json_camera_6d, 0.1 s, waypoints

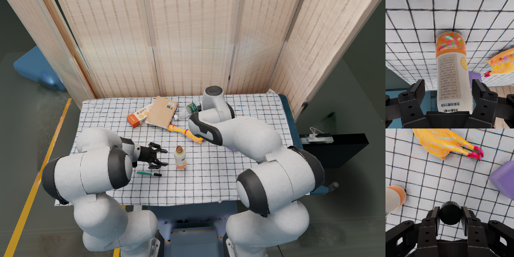R 84 34 1179, 1 56 83, 97 -21 13, 27. L -144 153 1209, 82 22 54, -10 -86 50, 60. Camera 1219, -1 -56 -83
{"right": {"position": [0.084, 0.034, 1.179], "rotation": [-0.245, -0.805, 0.541, 0.970, -0.206, 0.132], "gripper": 0.027}, "left": {"position": [-0.144, 0.153, 1.209], "rotation": [-0.570, 0.459, 0.681, -0.096, -0.861, 0.500], "gripper": 0.060}}

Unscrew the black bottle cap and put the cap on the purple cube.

{"right": {"position": [0.129, 0.029, 1.207], "rotation": [0.007, -0.834, 0.551, 1.000, -0.001, -0.014], "gripper": 0.000}, "left": {"position": [-0.166, 0.169, 1.209], "rotation": [-0.790, 0.314, 0.526, -0.021, -0.872, 0.489], "gripper": 0.060}}
